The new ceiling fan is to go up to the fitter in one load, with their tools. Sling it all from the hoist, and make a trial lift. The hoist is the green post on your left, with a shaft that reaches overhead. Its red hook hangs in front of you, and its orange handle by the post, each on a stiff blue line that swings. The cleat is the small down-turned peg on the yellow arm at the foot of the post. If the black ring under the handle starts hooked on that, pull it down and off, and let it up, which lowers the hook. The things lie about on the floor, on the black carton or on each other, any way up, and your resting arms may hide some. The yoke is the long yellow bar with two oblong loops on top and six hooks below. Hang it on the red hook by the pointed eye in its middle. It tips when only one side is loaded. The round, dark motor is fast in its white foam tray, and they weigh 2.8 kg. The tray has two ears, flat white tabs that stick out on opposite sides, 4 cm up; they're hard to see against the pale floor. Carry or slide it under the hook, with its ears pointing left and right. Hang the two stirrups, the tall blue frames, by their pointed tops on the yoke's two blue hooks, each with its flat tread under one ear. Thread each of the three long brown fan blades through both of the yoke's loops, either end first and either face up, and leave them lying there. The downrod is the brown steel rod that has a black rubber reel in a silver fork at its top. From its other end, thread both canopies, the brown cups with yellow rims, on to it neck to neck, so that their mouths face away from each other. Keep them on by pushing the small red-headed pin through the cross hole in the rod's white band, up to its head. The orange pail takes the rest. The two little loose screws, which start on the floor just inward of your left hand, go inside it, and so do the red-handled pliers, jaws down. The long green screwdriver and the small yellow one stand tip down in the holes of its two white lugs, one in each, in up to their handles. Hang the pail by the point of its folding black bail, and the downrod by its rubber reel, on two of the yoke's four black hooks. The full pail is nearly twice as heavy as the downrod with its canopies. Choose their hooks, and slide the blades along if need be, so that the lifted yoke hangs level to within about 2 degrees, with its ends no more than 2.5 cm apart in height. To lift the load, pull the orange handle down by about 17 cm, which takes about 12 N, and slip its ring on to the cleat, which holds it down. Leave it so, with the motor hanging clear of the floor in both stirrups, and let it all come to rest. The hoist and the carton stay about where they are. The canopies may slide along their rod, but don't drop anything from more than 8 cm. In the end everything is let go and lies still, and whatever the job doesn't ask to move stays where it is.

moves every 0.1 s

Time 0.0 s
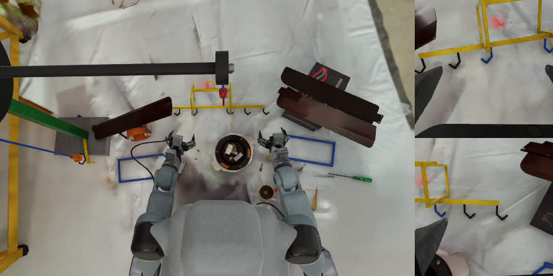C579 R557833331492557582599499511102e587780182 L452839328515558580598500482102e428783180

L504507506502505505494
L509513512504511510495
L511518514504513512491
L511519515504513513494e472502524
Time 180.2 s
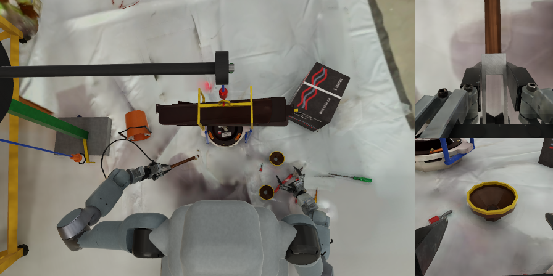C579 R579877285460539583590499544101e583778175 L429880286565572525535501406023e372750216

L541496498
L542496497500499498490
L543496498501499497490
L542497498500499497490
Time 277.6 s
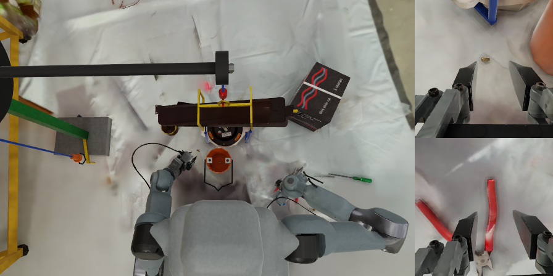C579 R573876259500600502424499565040e634745221 L460874303540577550577501437033e432785181

L495515498500497499500
L497512499500497500500
L497509501500497500500e491499502
L498507502500497499500e486498503
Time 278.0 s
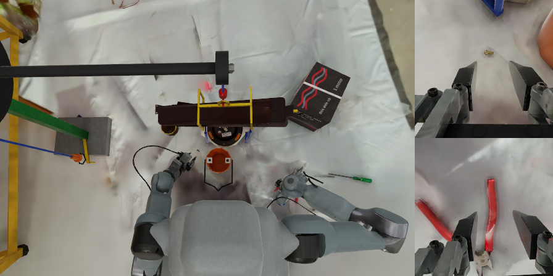C579 R573876259500600502424499565040e634745221 L458879303538576552581501441034e430785182

L497509500
L498508501500498499500
L497507502
L498504502e493499502
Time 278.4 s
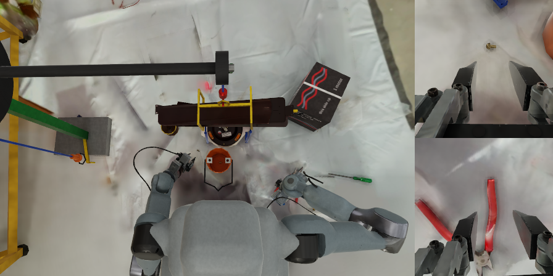C579 R573876259500600502424499565040e634745221 L458882303537577553582500443034e428785182

L499501502e492499501
hold
hold
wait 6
L505509507
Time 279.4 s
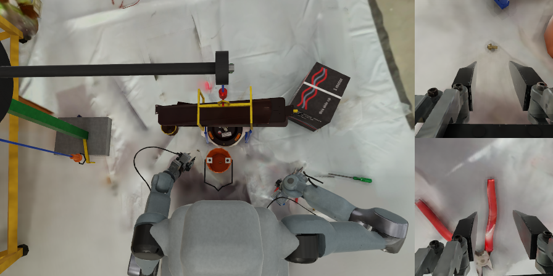C579 R573876259500600502424499565040e634745221 L457883304537576553582500443034e426785184

L508516513
L510517514
L506510507e494503510
L505509505e491501508
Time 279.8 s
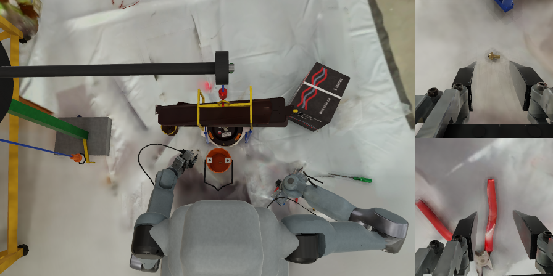C579 R573876259500600502424499565040e634745221 L460888308537576553582500443034e427788189

L504510505
L506509505
L505507505
L504505503e493500506
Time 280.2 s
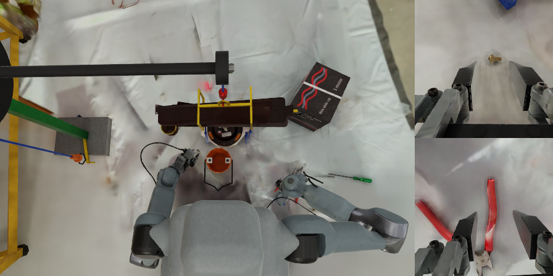C579 R573876259500600502424499565040e634745221 L462891310537576553582500443034e426789192

L503504503e491500506
L502506503
L504506504
L503505504
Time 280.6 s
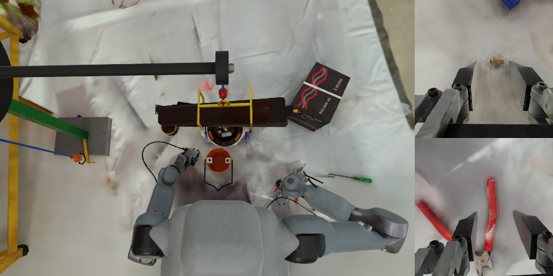C579 R573876259500600502424499565040e634745221 L462893311537576553582500443034e425789195

L504503502500499500466
L502501501501499500466e496499502
L502500500500500500477e494499501
L500501499500501500486
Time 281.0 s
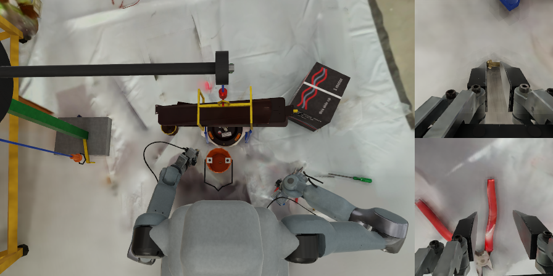C579 R573876259500600502424499565040e634745221 L463894312536576554583500444014e424789196

L500500500500500500486
L500501499500500500486
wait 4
L498485494
L496471490500501501490
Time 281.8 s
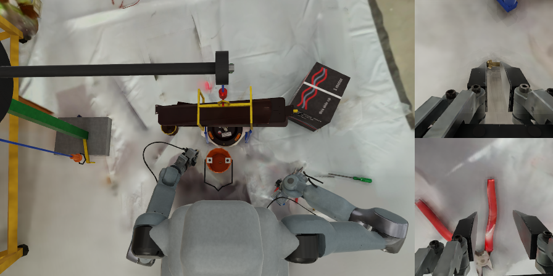C579 R573876259500600502424499565040e634745221 L463891310536577553583500444014e422788194

L501458489501506504490
L508451490502510506490
L516445490503514508490
L520444488503516510490
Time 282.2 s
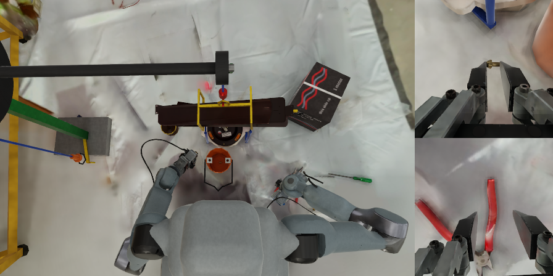C579 R573876259500600502424499565040e634745221 L463875306535579550575508434014e415782188

L525446489504516509490
L528450489504517508490
L534461489503517506490
L538469493503517505490
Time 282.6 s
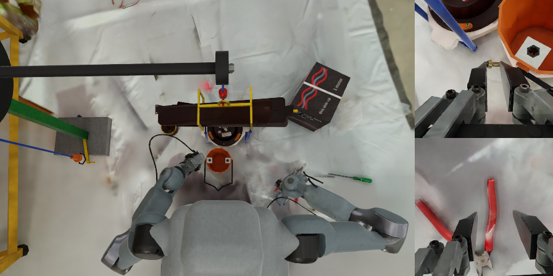C579 R573876259500600502424499565040e634745221 L472857301536582545556520419014e404777190

L540485495503515503490
L538497498502512501490e510512513
L533504496500510500490e516513509
L520501499500505499490
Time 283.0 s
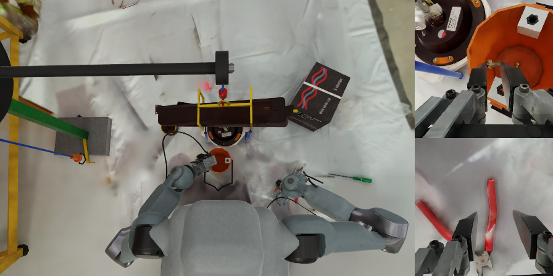C579 R573876259500600502424499565040e634745221 L488854299542582540539523411014e406781197

L514503499499506501490
L516504498497509503490
L515503499497509503490e509510517
L508503499495511504490e507510521
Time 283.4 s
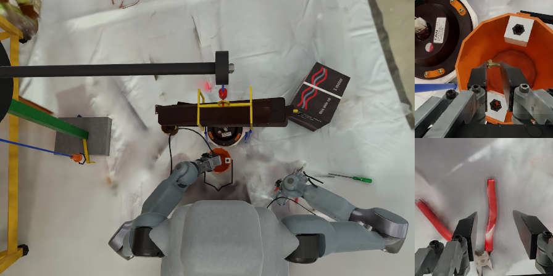C579 R573876259500600502424499565040e634745221 L492856298543584533529522407014e407783203

L505503496491512505490
L496501501492511507490
L493500500492510507490e501505532
L494500500493508505490e507506521
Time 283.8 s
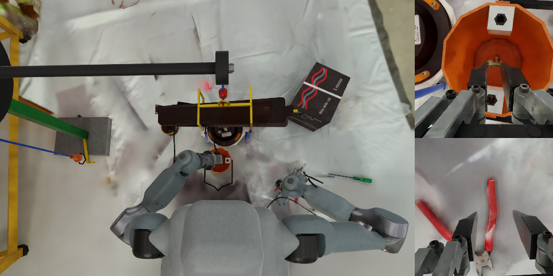C579 R573876259500600502424499565040e634745221 L492857295538591514511510401014e407786216

L497499501494507504490
L493501500493508506490
L493500499493509506490
L495500501497505503490
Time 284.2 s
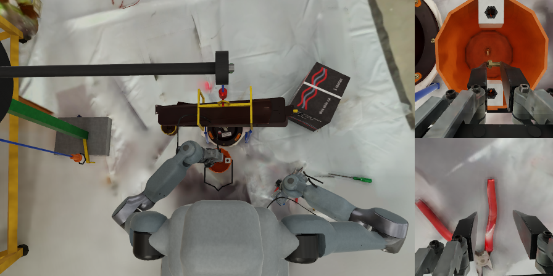C579 R573876259500600502424499565040e634745221 L490857295532595500499500400014e407786227

L498500502e502501503
hold
hold
hold
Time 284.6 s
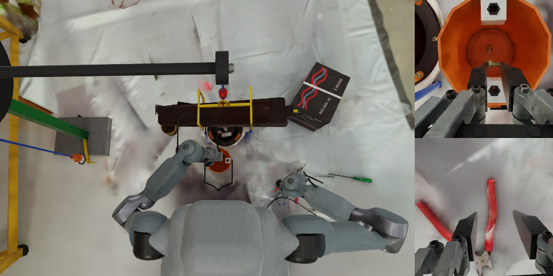C579 R573876259500600502424499565040e634745221 L490857295532595500498500400014e408786228

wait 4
L504514500
L509527499
L506521496
L505519496
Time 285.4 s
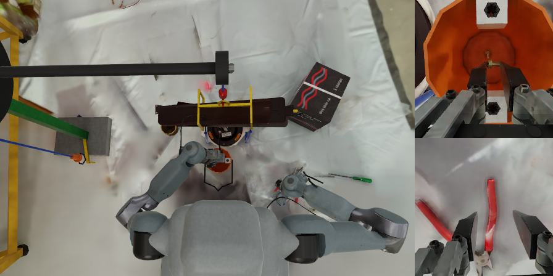C579 R573876259500600502424499565040e634745221 L492864295532595500498500400014e411788227

L505520501
L506522498
L503513498e513506495
L503511498e513506494
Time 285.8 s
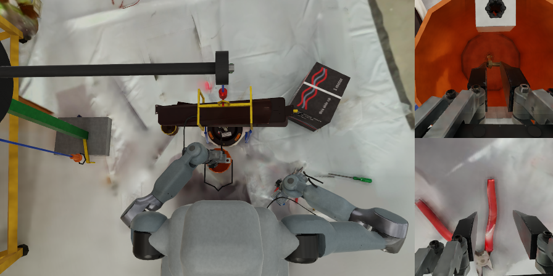C579 R573876259500600502424499565040e634745221 L494871295532595500498500400014e415790225

L503511499
L502511500
L502509500
L502508500
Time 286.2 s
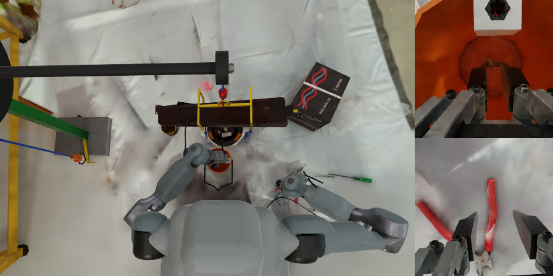C579 R573876259500600502424499565040e634745221 L495874295532595500498500400014e418791224

L502508500e510504496
L502508499e511504496
L502507499
L500504500499500501514
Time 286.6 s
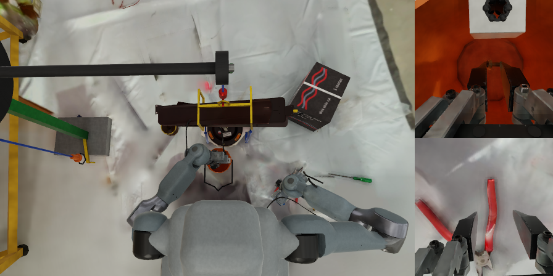C579 R573876259500600502424499565040e634745221 L496877294532595499498500400014e421792223

L500501501500500500511
L500500502500500500508
hold
hold
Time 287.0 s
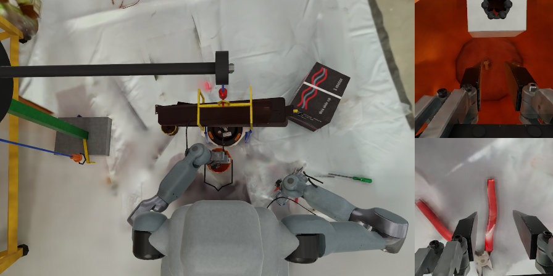C579 R573876259500600502424499565040e634745221 L496877294532595499498499400024e421792223

hold
hold
hold
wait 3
R500508500 L496485500
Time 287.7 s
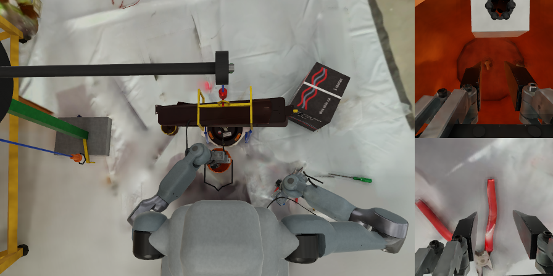C579 R573876259500600502424499565040e634746221 L496877294531595498498499400024e420792224

R499516499 L491471500
R499521497 L489464503
R500522497500499500500 L488463504
R501522497 L488463503502499499500
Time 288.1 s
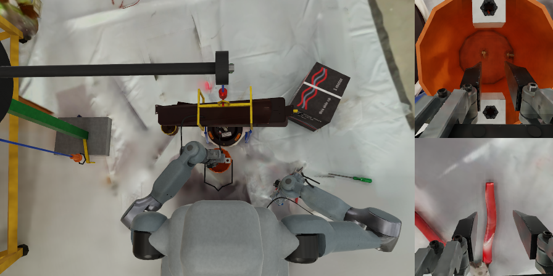C579 R572884259499600502424498565040e631751221 L491863294531595498498499400024e414790224

R501520496 L489467503
R501517497 L485471501501495496500
R501516498499499500500 L481473499500492492500
R501515498 L474479499501489491505
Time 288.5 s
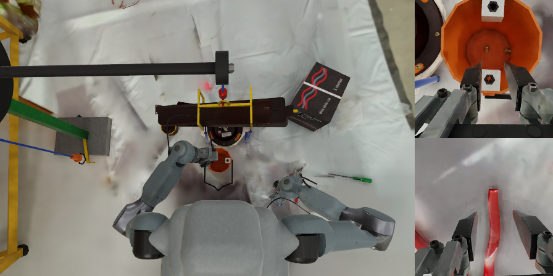C579 R572891258499600502423498564040e629755221 L485852295539592502506499400024e408786218

R501513500 L473484499501487490505
R500507500 L472487497501486489507
R500503500 L472488498501486489505
R500501500501500500460 L471488497500486489506e494486461
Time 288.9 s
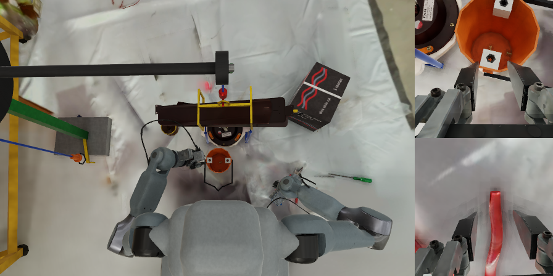C579 R573893258499600502423498564034e628756221 L476846294554584511525496403032e406783202

R499500500500500500460 L471488498500486489500e495485464
R499500499500500500472 L469489498501486489506
R499500499500500500488 L471489497500486489500
R499500500500500500488 L471490497500485489506
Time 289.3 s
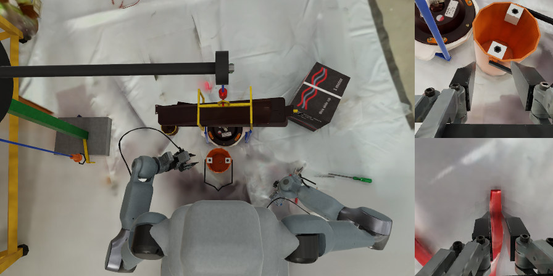C579 R573893258500600502424499564013e628756221 L466840294565573522542490410038e407778188

R499500500500500500488 L471489498500485489500
L471490496500486489505e507489474
L471490497500486489500e506489477
L481497497499492495500
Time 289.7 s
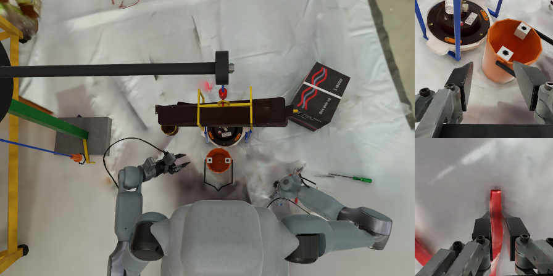C579 R573893258500600502424499564013e628756221 L457835293570562534555483418043e410775179

L483497498499493495500
L484492499500491493500
L481495497500491494500
L489498497500495497500e500494492
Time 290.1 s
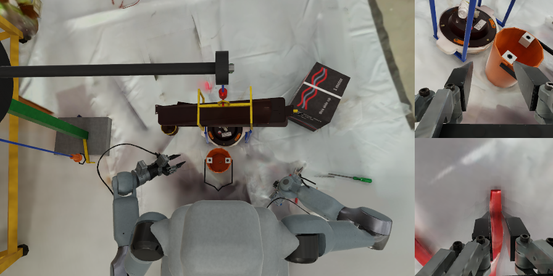C579 R573893258500600502424499564013e628756221 L451833293571556542562477425043e414774175

L490498498500496497507e497493493
L491497497500496496507
L490498498500495497505
L492498498500496497500
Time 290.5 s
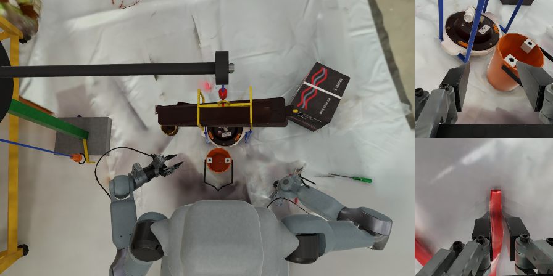C579 R573893258500600502424499564013e628756221 L448831293572552546565474429049e414773172

L492498498500497497500
L491498498499496498500e498495495
L492498498499496498500e498494494
L495500498
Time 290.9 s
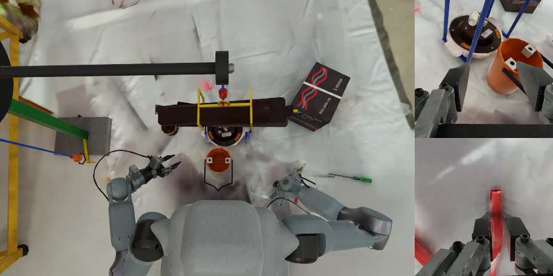C579 R573893258500600502424499564013e628756221 L446830292571550549567471432049e415772171

L497501499
L498501499
L498500499
L498500499
hold
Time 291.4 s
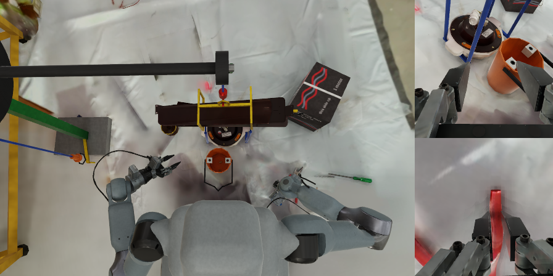C579 R573893258500600502424499564013e628756221 L446830292571550549568470432049e415771171

hold
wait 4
R498489506497504506490
R496477513494509512490
R502470524494511513490
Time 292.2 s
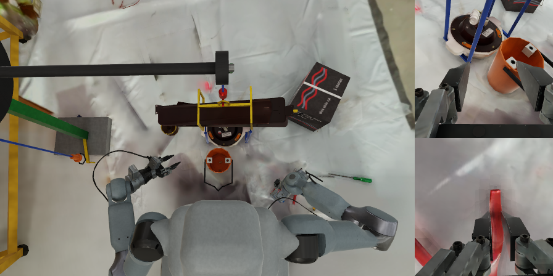C579 R570888259487599495430494571013e631752222 L445830292571550549568471432049e415771171

R503470526495510513490
R503471525495510513490
R504471523494511512490
R506472524494511512490
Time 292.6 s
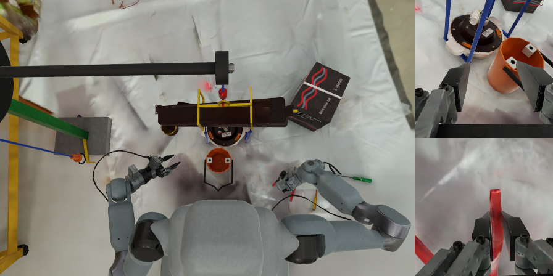C579 R568875266465593489443488581013e634744223 L445830292571550549568471432049e415771171

R508473524494511512490
R512475524494511512490
R513477524494511512490
R516478524494511512490
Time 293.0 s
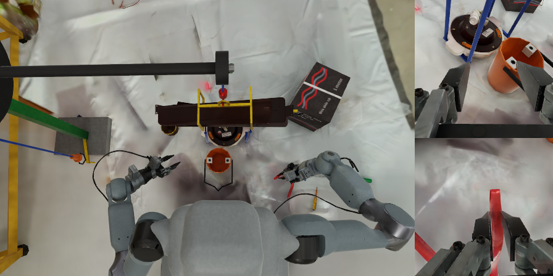C579 R569864274444582488460486590013e636741224 L445830292571550549568471432049e415771171

R518479524494511512490
R521481525494511512490
R521482526493511512490
R521483525493511512490
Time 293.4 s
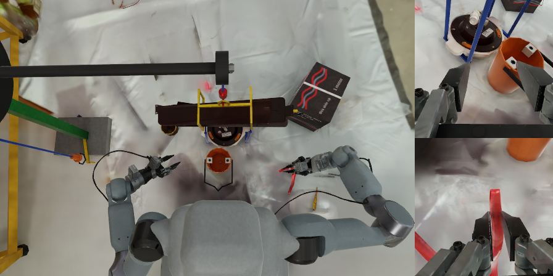C579 R573855282426567489477489597013e635744226 L445830292571550549568471432049e415771171

R522483525494512512490e492516504
R518482524494513511490e493514501
R514481523494513510490
R506480519495513509490
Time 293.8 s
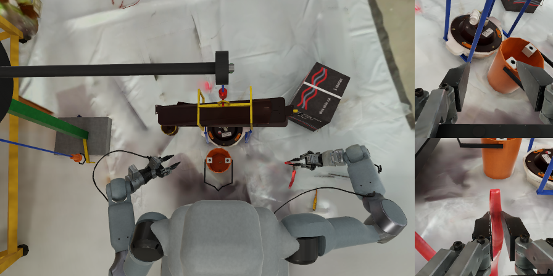C579 R578847291414552498495496600013e633748227 L445830292571550549568471432049e415771171

R499478519496515507490
R488475515496516505490
R478473511496517503490
R467470509497517503490
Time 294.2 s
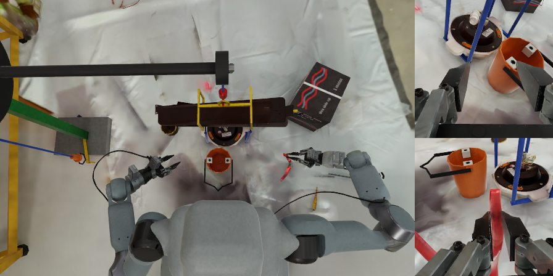C579 R573838298414547519522501598013e636740222 L445830292571550549568471432049e415771171

R462469506497517502490e512465481
R459468505496516502490e510466486
R459467506497516503490
R458468506498514503490
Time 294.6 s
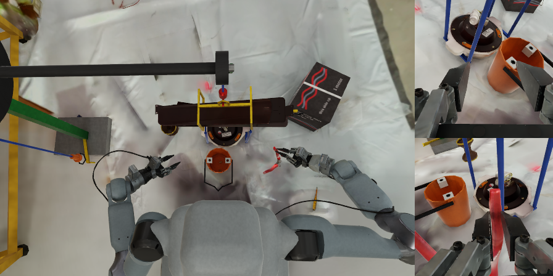C579 R561828303420546537545506589013e640728217 L445830292571550549568471432049e415771171

R458470503497512504490
R459472503498510505490
R462476504498507505490
R472482503499504504490
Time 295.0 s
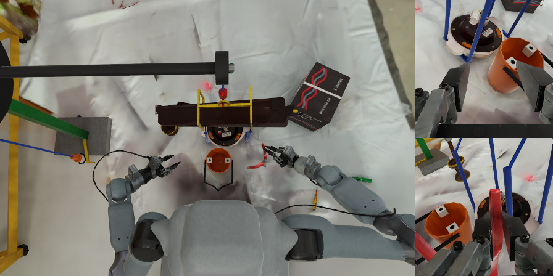C579 R546819305424544548558512580013e641723217 L445830292571550549568471432049e415771171

R472483504500503505490
R469483506500503506490
R472484504500502505490
R472485505501500506490
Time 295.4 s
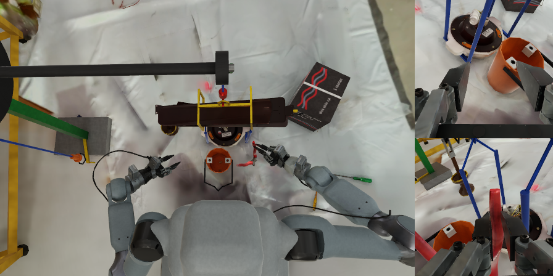C579 R534814307423539551561518578013e639729216 L445830292571550549568471432049e415771171

R467486505501498508490
R472487504501498507490
R474491503502495508490
R468492502503492510490e483542496
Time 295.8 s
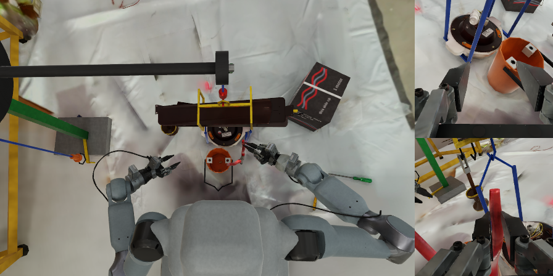C579 R521810307416528547553523581013e635741215 L445830292571550549568471432049e415771171

R473494504502494508490e483538497
R475494506503494508490
R473494505504493509490
R474495504503493509490
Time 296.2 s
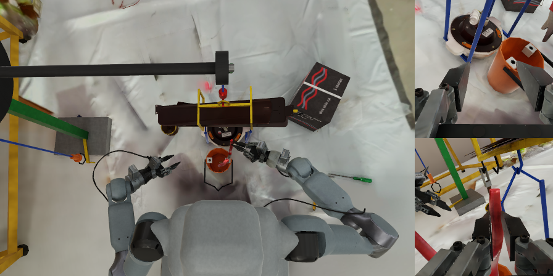C579 R508808308409516538541526587013e628756216 L445830292571550550568471432049e415771171

R487498504501496505490
R490498505501497504490
R488497502502496505490
R487496502502497505490
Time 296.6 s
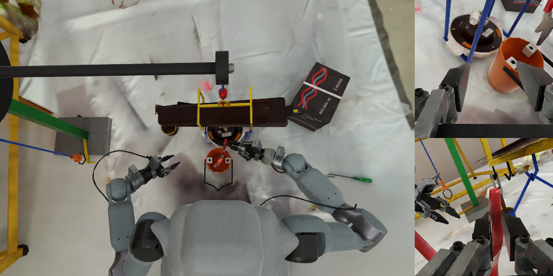C579 R503807308406509534535528590013e623763218 L445830292571550550568471432049e415771171

R492498503501498503490
R493497502501498503490
R494497503501498503490
R494497502501498502490
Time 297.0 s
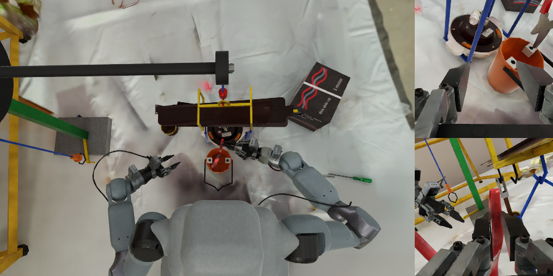C579 R499807308405505531531528591013e620767220 L445830292571550550568471432049e415771171

R495497503501498502490
R494497502501498503490
R497498502
R500498502
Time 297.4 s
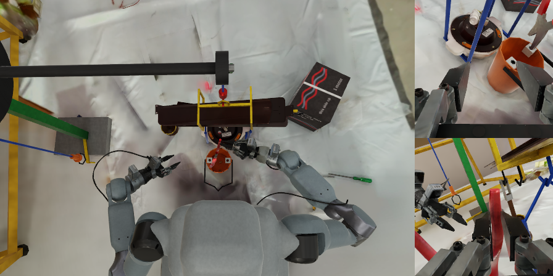C579 R497807308404502528528529592013e618769221 L445830292571550550568471432049e415771171

R501498502
R501497502
R501498502
R501498502
R501498502
R501498501
R501498501
R501499501
R501499501
R501499501
R501498501
R501498501
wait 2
R502513500497495499490
R503528499494491497490
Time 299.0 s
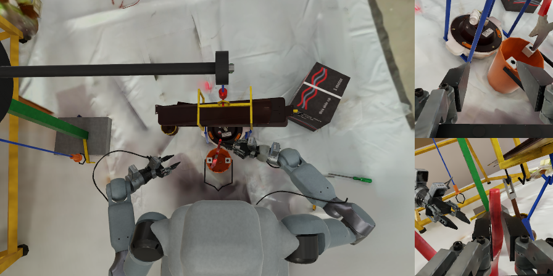C579 R497809308403503523523531592013e617770223 L445830292571550550568471432049e415771171

R504539502495495497490
R502540502
R501532499
R501532500
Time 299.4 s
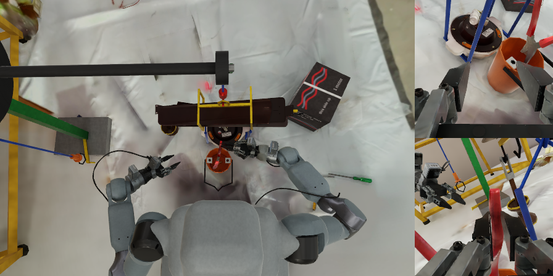C579 R498822308402505521521533592013e612775227 L445830292571550550568471432049e415771171

R501535501
R501531500
R502531500e482513500
R501531501e480514501
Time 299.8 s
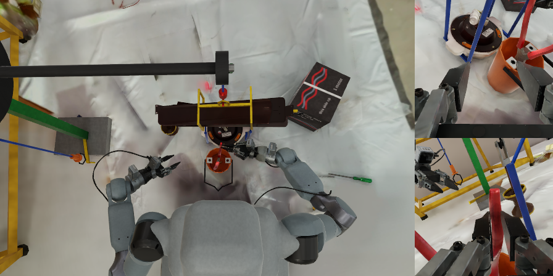C579 R498832308402505520520533592013e606779228 L445830292571550550568471432049e415771171

R501528501
R503525500
R501520501
R500518500
